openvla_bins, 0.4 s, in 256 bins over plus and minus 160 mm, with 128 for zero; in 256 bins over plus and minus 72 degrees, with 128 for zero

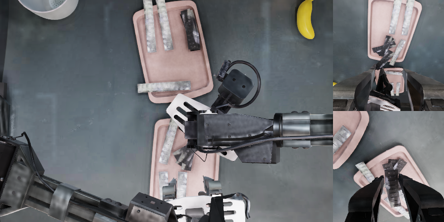R 72 41 767, 7 5 100, 79 60 -8, 21. L 42 129 666, 0 -22 98, -100 9 2, 46. Camera 854, -3 -5 -100

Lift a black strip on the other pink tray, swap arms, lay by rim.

111 80 77 126 125 75 58 128 104 133 128 128 128 187
